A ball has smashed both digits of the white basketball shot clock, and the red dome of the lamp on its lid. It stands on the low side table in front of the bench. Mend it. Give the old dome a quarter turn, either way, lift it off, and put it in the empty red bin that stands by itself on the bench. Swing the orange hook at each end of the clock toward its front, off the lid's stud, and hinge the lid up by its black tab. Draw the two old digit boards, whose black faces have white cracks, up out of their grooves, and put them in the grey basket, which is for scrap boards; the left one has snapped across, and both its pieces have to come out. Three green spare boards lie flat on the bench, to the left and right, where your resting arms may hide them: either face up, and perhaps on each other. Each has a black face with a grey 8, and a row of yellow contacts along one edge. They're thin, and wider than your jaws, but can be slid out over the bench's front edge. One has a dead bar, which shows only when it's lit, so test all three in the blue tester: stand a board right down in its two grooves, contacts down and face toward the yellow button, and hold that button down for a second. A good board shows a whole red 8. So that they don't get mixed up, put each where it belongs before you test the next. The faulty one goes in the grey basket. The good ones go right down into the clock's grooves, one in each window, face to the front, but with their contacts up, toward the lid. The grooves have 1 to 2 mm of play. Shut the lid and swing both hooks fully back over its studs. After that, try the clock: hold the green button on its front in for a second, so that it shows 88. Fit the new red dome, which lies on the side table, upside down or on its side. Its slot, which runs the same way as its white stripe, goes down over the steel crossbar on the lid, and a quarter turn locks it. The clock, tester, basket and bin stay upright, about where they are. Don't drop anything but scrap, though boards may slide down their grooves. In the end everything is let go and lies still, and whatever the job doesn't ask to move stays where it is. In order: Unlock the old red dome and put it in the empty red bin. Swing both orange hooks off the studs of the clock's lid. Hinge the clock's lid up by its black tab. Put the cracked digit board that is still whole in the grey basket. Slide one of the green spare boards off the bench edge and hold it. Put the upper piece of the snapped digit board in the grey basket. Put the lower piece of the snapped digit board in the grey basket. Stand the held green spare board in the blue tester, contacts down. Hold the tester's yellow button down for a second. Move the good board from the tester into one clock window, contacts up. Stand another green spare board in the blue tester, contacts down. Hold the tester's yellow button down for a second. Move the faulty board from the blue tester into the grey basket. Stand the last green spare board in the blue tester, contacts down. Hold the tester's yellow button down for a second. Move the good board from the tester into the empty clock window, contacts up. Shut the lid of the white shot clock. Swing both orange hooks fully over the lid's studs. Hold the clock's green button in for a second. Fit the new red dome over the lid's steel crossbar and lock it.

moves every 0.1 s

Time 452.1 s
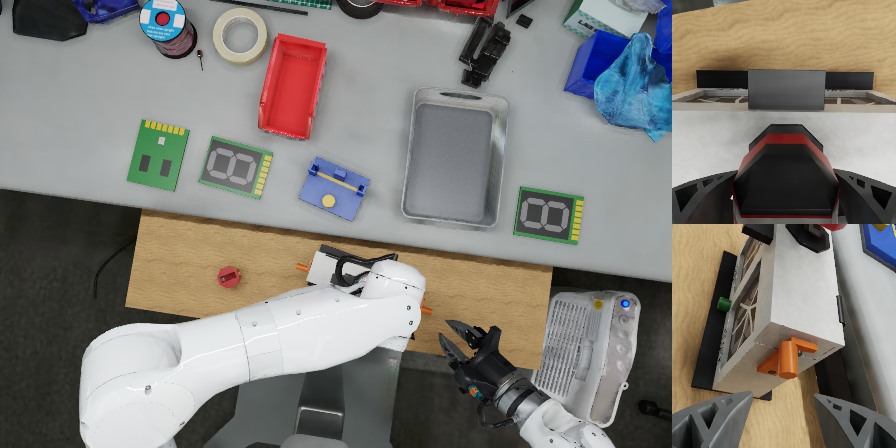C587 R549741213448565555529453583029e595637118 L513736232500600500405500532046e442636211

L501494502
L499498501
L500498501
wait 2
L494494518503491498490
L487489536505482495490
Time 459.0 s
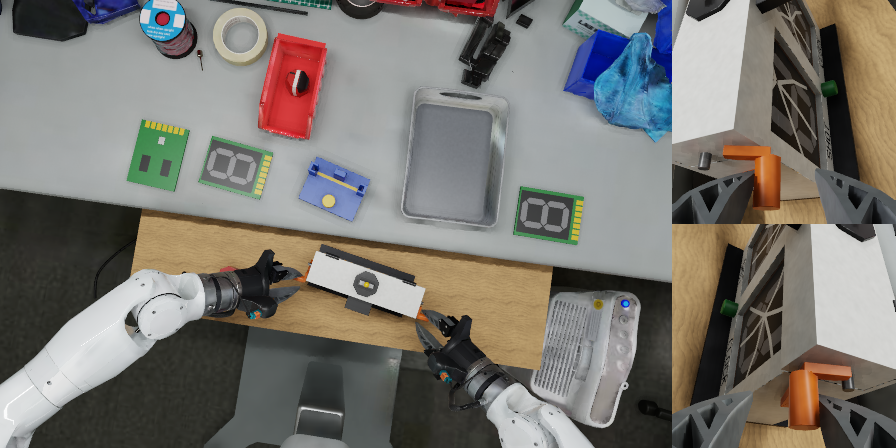C587 R540754215448565556529452583029e604651124 L480755235575566511471547416029e372674177

R496508491
R498504495
hold
hold
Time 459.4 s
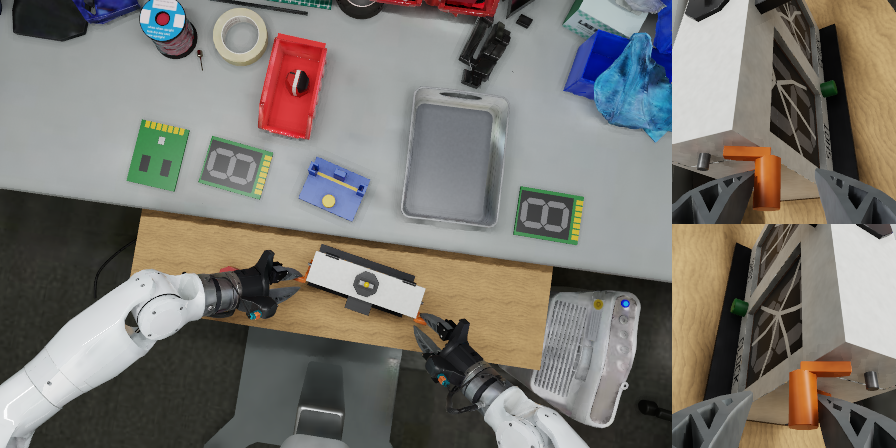C587 R539755214448565555529453583029e604651124 L480755235575566511471547416029e371674177

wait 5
R501497503 L500498504
R503494506 L500495507
R511486498 L488484505
R518479489 L477474501
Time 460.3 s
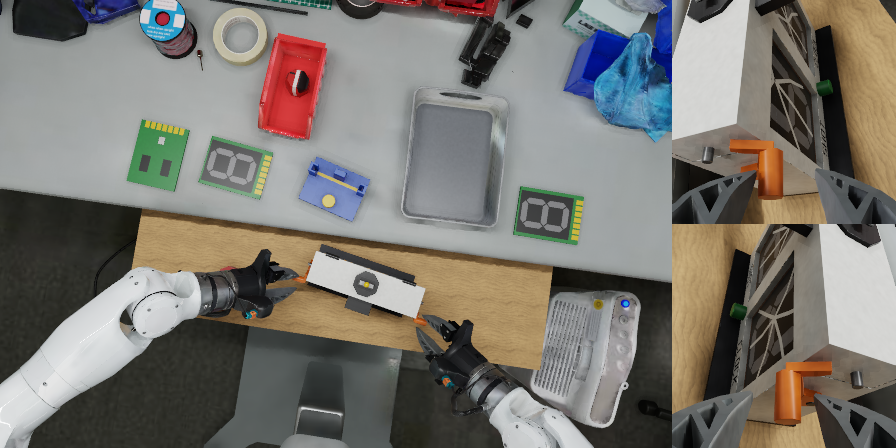C587 R541751213447565554529453584029e602648123 L477752234574566509470545416029e371674175

R506478486511495499500 L482480503
R491479487521491499500 L494490505
R480487490525489499500 L500496502
R477491496528489498500 L501497501
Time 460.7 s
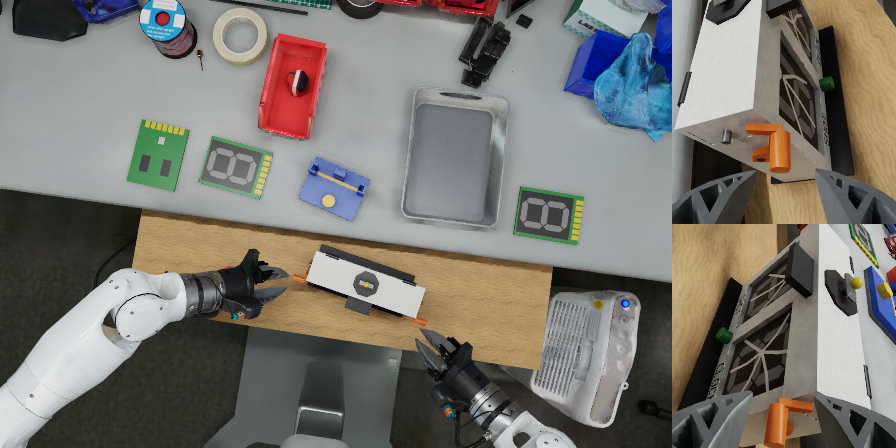C587 R537744209440548564515428568029e600645121 L474749235574566511471546416029e369675171

R470497505530490497500 L501497501
R466503511530491495500 L500497502
R460506515528494494500 L500498501
R459508516526496494500
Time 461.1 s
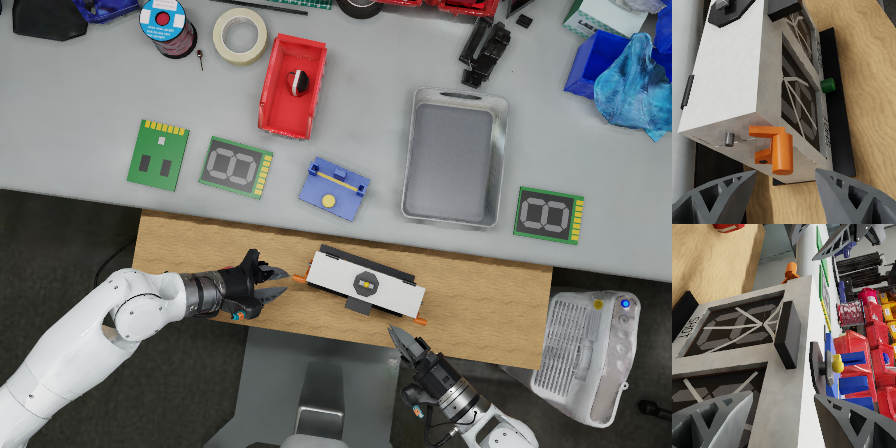C587 R522744213434524572500405532029e607665124 L474749235575566511471546416029e369675171

R475505509515498497500
R494503504504500500500
R502501502
hold
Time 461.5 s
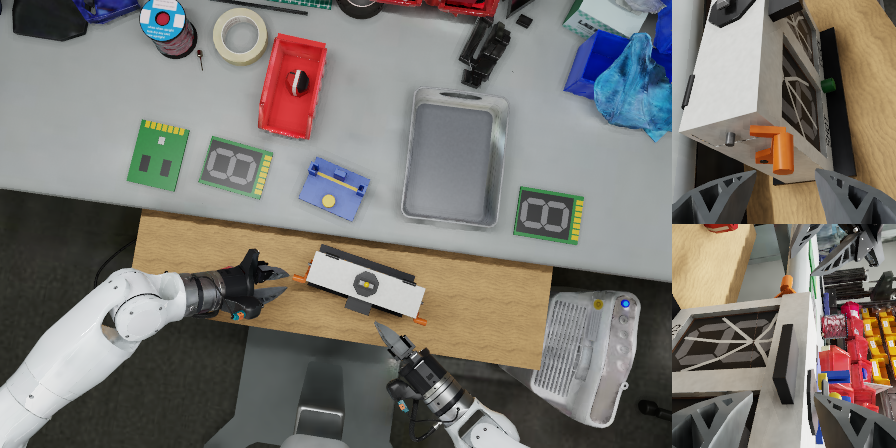C587 R517745214434519572499403524029e608674126 L474749235575566511471546416029e369675171

R502500501
R502500501
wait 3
R494502509
R487504517
